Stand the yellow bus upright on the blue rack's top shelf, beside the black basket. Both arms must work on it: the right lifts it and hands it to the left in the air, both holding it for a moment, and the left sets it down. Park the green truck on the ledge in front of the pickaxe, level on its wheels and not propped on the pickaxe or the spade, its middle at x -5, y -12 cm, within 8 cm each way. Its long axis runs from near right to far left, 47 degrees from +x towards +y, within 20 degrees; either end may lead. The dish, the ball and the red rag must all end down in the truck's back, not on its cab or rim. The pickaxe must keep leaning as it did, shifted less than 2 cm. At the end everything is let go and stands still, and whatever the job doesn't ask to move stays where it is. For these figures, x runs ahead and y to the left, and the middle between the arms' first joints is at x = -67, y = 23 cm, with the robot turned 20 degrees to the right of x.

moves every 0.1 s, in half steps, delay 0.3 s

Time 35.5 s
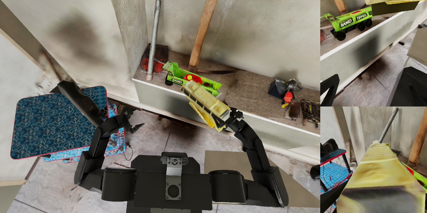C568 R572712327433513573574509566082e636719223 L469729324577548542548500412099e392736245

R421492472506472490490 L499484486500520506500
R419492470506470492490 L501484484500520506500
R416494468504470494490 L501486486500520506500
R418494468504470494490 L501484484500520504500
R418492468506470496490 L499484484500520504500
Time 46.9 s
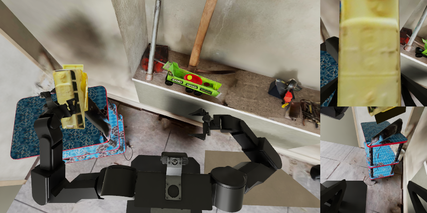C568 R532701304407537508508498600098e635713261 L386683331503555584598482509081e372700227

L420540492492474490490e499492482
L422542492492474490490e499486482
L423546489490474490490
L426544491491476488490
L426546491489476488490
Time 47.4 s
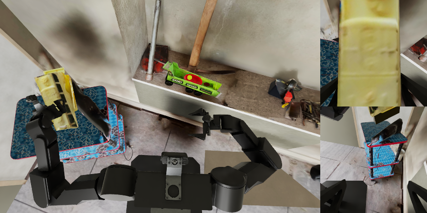C568 R532701304407537508508498600098e635713261 L368690329488558581592476531081e373702224

L428552491489476488490
L432558491489478486490
L433562489489478484490
L435562489487478485490
L442558491489482484490
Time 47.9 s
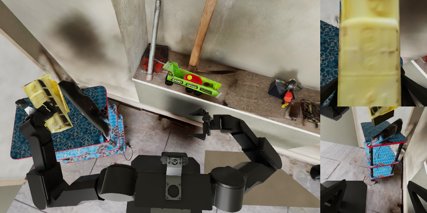C568 R532701304407537508508498600098e635713261 L352699328479563574582471549081e373701223

L454548492493486484490
L462536494495488486490
L476522497498492492490
L482520499498494494490
L484520501498496492490
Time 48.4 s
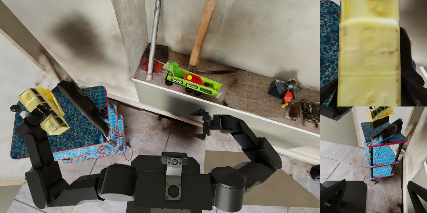C568 R532701304407537508508498600098e635713261 L340711325476571566571466562081e373701224

L484522499498494492490
L482518497496494494490
L488514499498496494490
L488514501498498494490
L488512501498498494490
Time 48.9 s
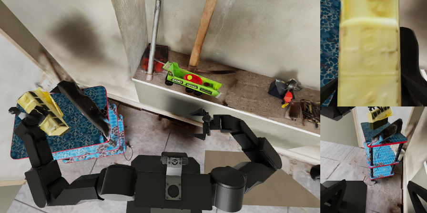C568 R532701304407537508508498600098e635713261 L335716325476573564565464567081e373701225

L488512501498496496490
L492506500
L496500502
hold
hold
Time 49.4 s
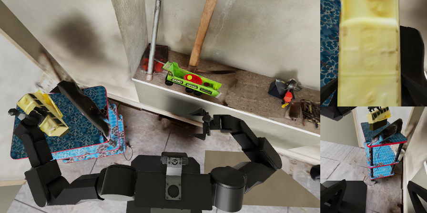C568 R532701304407537508508498600098e635713261 L333719324477575562562462569081e373702226

hold
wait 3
L500496502
L500496502
hold
hold
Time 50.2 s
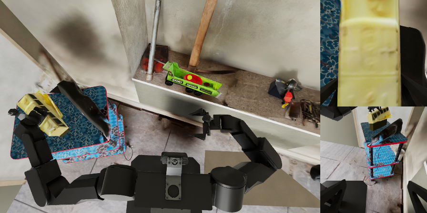C568 R532701304407537508508498600098e635713261 L332719324477575562562462569081e373702226

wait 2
L502510498500502498490
L506520498498502496490
L506528494498502494490
L506532494498502494490
L504532492
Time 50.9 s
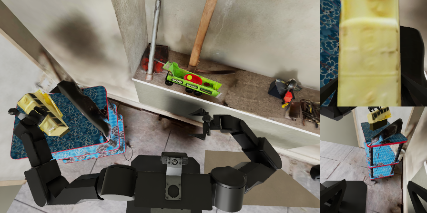C568 R532701304407537508508498600098e635713261 L333719325478575562563462568081e372701226

L504532492
L504532492
L504528494
L502522494
L502518494
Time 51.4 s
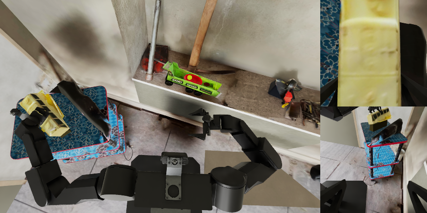C568 R532701304407537508508498600098e635713261 L333722325480576562563462567080e373702226

L502516494498498498520
L502516494498498498520
L502514494498500498519
L502512496
L500510496
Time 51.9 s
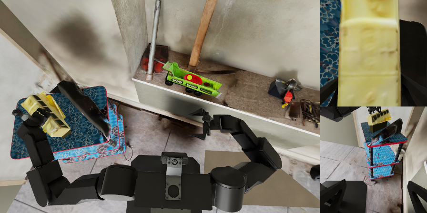C568 R532701304407537508508498600098e635713261 L334724324480576562563461568081e373703225

L500508496
L500506496
L505488482
L510466465
L516438449
L521426441
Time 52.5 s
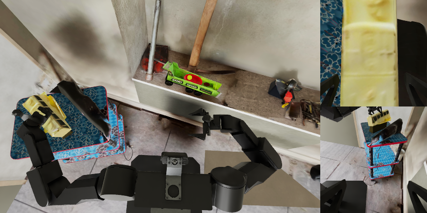C568 R532701304407537508508498600098e635713261 L334724324481576562563461568099e373703225

L520430447
L516440453
L509468474e501480474
L504490490e499482482
L504504496
